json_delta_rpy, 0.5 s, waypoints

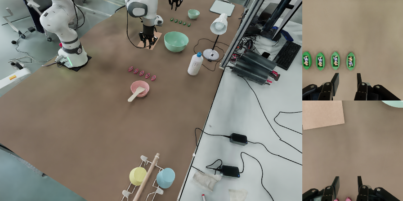R 430 -240 133, 0 0 -100, 100 2 0, 37. L 370 425 112, 0 2 -100, -100 -4 -1, 36. Camera 861 -1142 883, -21 53 -82, 89 45 6

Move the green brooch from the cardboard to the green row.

{"right": {"position": {"x": 0.0, "y": 0.0, "z": -0.1}}, "left": {"position": {"x": -0.3, "y": -2.6, "z": -1.9}, "rotation": {"roll": -1.2, "pitch": 0.1, "yaw": -1.0}}}
